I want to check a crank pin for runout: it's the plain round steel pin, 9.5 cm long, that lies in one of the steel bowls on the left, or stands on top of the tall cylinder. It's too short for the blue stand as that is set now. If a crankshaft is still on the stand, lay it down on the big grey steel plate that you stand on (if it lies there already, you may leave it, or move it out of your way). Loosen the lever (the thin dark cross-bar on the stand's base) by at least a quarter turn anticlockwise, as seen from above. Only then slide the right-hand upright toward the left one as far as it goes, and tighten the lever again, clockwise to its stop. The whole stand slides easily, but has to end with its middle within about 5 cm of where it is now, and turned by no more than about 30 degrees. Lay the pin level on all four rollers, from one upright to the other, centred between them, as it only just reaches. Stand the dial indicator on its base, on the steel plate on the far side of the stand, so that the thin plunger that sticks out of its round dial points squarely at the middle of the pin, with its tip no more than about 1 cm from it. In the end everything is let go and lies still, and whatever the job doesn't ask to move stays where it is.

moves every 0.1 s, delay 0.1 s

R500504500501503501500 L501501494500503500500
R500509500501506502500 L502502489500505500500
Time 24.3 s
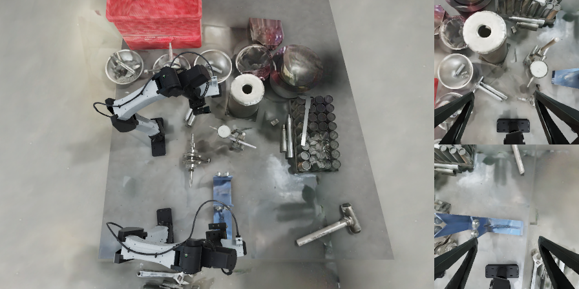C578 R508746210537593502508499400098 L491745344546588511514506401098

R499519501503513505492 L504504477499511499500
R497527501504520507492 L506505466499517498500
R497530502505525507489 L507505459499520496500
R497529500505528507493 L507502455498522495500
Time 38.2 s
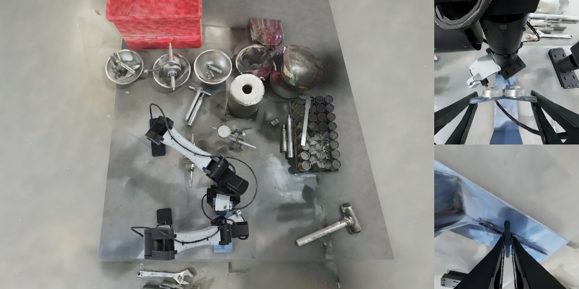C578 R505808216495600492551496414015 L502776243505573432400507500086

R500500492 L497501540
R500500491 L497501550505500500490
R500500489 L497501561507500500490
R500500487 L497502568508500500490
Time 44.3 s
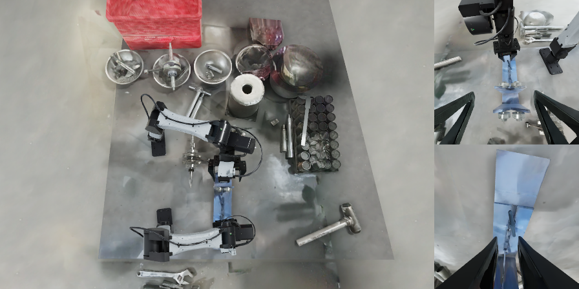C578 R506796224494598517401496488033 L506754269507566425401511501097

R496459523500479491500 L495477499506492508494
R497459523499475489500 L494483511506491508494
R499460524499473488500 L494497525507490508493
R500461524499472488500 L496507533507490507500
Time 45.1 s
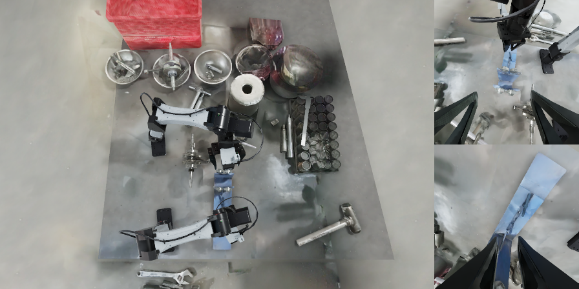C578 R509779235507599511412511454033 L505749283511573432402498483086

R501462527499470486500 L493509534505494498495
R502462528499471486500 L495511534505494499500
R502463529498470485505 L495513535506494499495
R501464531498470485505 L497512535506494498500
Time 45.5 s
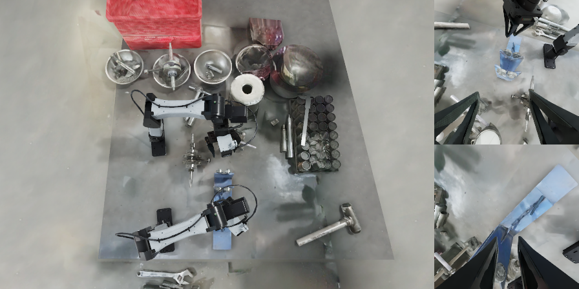C578 R511772241515598510426518435034 L503753296515575436404496473080

R501465532498470485500 L496512536506495498495
R502465533499470484500 L496511536506495498500
R503467534499470484500 L497511536506495499494
R503469536499470483500 L497512536507495499500
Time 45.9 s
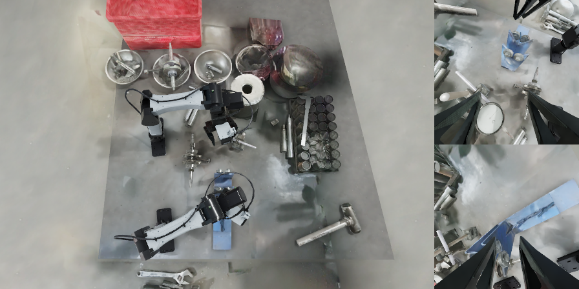C578 R511767248521597510445521419038 L502758309519578440407496464075

R504471539499470483500 L496512536507495500495
R504473541500470483500 L494512536507495500500
R505474541500471482500 L494511536507495500495
R506476542500471482500 L493511536507495501500
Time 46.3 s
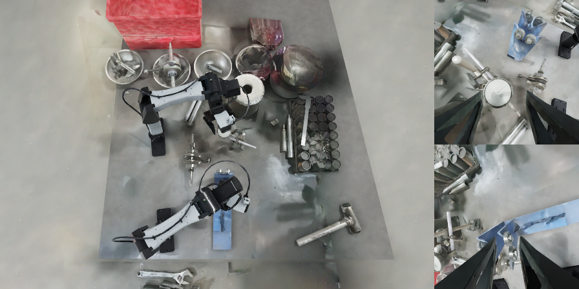C578 R512764256529595513467522408038 L501762322523581446410496456069

R506477543500470482500 L494511536507495501495
R505479544499470483500 L494512537506495502500
R505481545499470483500 L494513537506495502495
R505483546499470483500 L494515537506495503500
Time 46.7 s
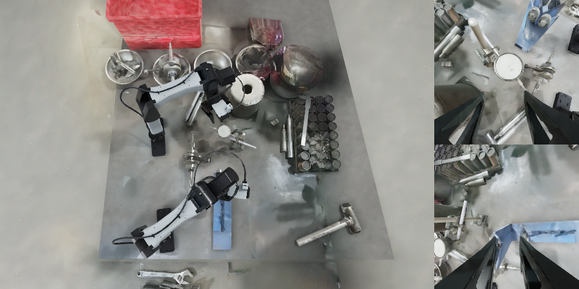C578 R514762265537591518491522403038 L499765335528583452415499448064

R505482546499470483505 L495517537505495504495
R504482546499470483505 L497518538505495505500
R503482546499470483500 L497519539505495505495
R503481547500469483500 L498517540506495504500
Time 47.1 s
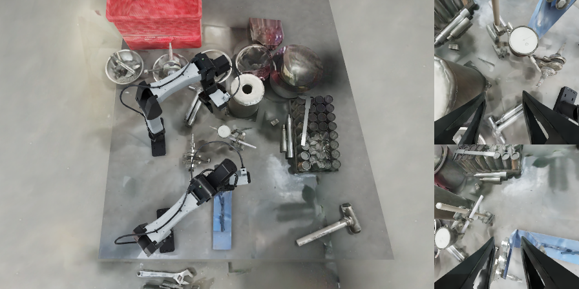C578 R517762275542588523515518403042 L496769348530585458420499440058

R503480548501469482500 L499514541506495503495
R502479549501468482500 L501512542507495503500
R500478551501468482500 L502511543507494503494
R499478552501468483500 L501512543507494503500
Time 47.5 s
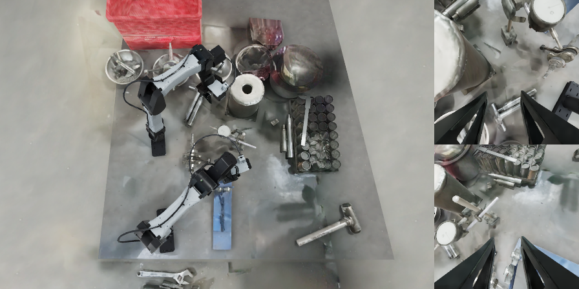C578 R519762284546584529537511408042 L494773361530588463426498433053

R500477553502468483500 L501512543507494503495
R500476553503468483500 L501512544507494503500
R499477551504472485500 L501512544507494503495
R499479551504476487500 L501512544507494503500
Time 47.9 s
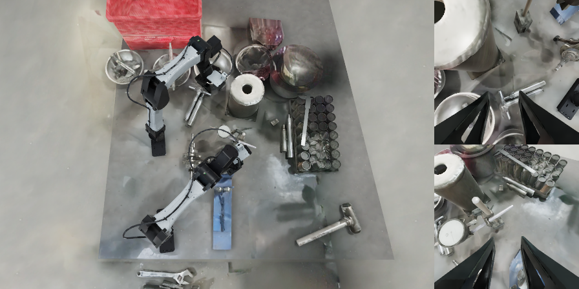C578 R523763294547581535557502418042 L492777374531590469432499427047

R498479545505482489500 L501513544507494503495
R497480538506485491500 L501514544507494503500
R495479528506488493500 L501515544506494503495
R494476522506489494500 L501515545506493504500
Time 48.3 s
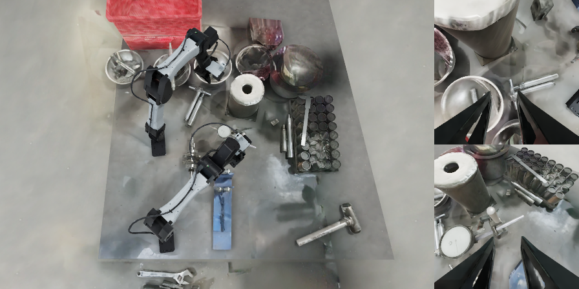C578 R525764302548579539565498424042 L491780388532592476438501421042

R493475520506490494500 L501516545506493504495
R492476519506490495500 L501517544506493504500
R492478519506490495500 L501519542506493504495
R492479518506490495500 L501520543506492504500
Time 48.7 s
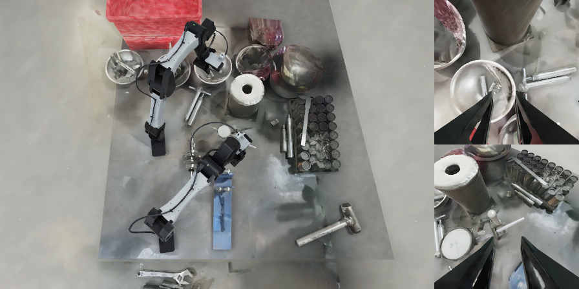C578 R525763303548578540565498424042 L489784401532593483445503417036

R492482516505492496500 L502522541506492504495
R494487511504494497500 L502522538505492504500
R497490505502497498500 L504519529504494503500
R499493501 L505519523503496502500
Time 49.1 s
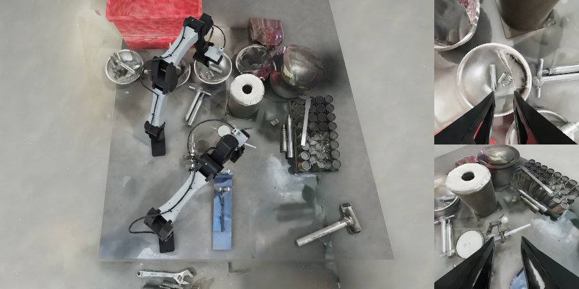C578 R524760307547575546571499429042 L487790413531594488451505413032

R500495499 L506518518503498502500
R500497498 L506517516503498502500
R500499498 L506516515503499502500
R500499498 L507514513503499501500
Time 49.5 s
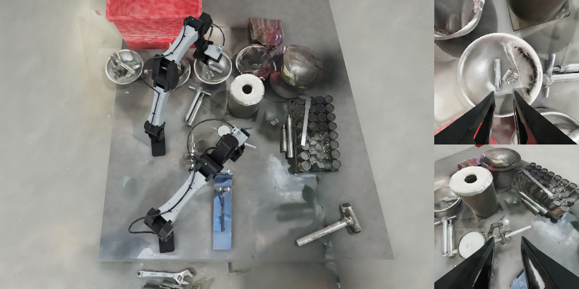C578 R524759308547574547571499430042 L487795417530595490453505412032

R499499498 L507512511
R500499498 L507512510
R499499498 L507513508
R499499498 L507516507
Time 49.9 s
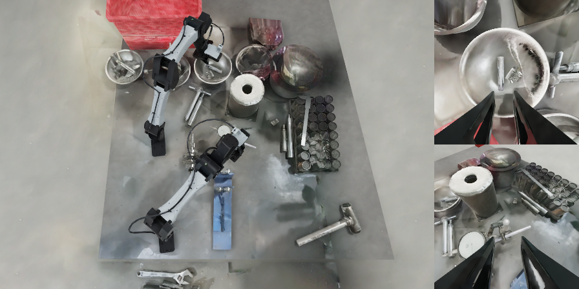C578 R524759308547574547571499430042 L487796419531595491454507412032

R500499498 L507516507
R500499498 L506514505
L506512503
L506510503
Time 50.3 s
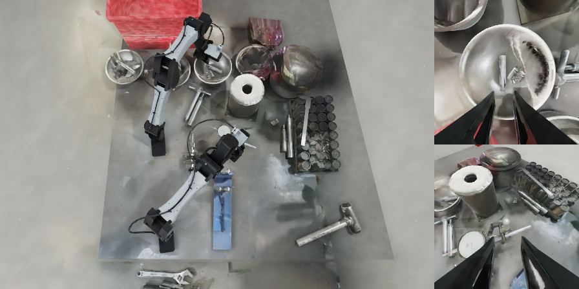C578 R523759307547575547571499430042 L487798421531595492454508411032

L506510502
L506510501
L506510501
L506508501
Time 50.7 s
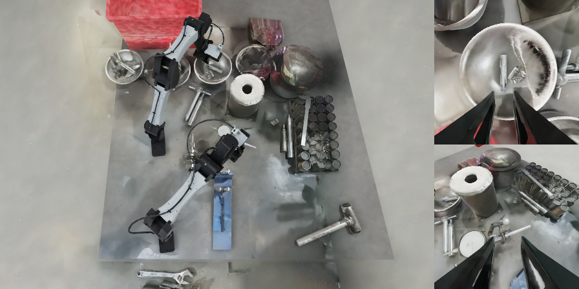C578 R523759307547575547571499430042 L487799421531595492454508411032

L504505501
L504501501
L504497500
L504496500
